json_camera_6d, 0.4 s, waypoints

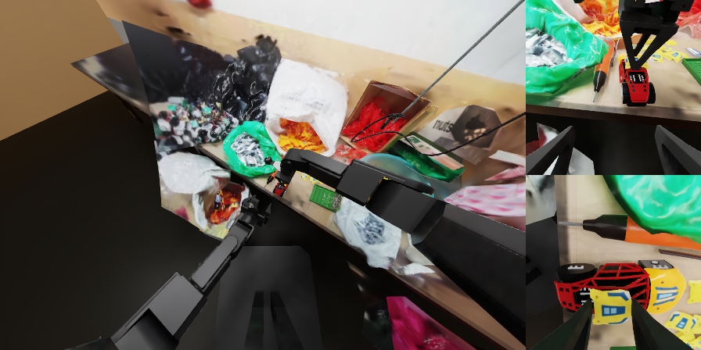R 96 22 693, -7 48 87, 49 -75 45, 36. L -3 114 638, 45 -55 70, 88 41 -24, 74. Base. Camera 681, 0 -50 -87
{"right": {"position": [0.096, 0.022, 0.693], "rotation": [-0.870, -0.457, 0.185, 0.489, -0.748, 0.449], "gripper": 0.036}, "left": {"position": [-0.003, 0.114, 0.638], "rotation": [0.158, -0.727, -0.668, 0.877, 0.414, -0.243], "gripper": 0.074}, "base": [0.000, 0.000, 0.000]}

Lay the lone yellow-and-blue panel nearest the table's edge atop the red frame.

{"right": {"position": [0.094, 0.023, 0.695], "rotation": [-0.878, -0.444, 0.180, 0.476, -0.761, 0.440], "gripper": 0.032}, "left": {"position": [-0.003, 0.114, 0.637], "rotation": [0.158, -0.726, -0.670, 0.876, 0.415, -0.243], "gripper": 0.074}, "base": [0.000, 0.000, 0.001]}
